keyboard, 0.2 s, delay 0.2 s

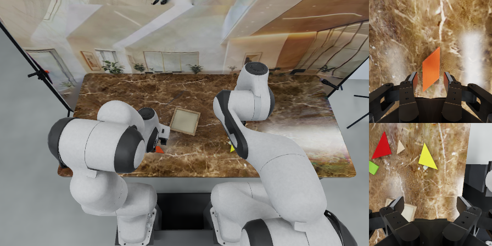R 232 829 474, 2 100 2, 4 1 -100, 85. L -144 1085 461, 0 100 0, -14 0 -99, 44. Camera 1144, 1 88 48, 100 -1 0

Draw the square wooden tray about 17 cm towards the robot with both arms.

R> a13 f19 w8 q5 x7 L> d7 r8 w19 q6 x1
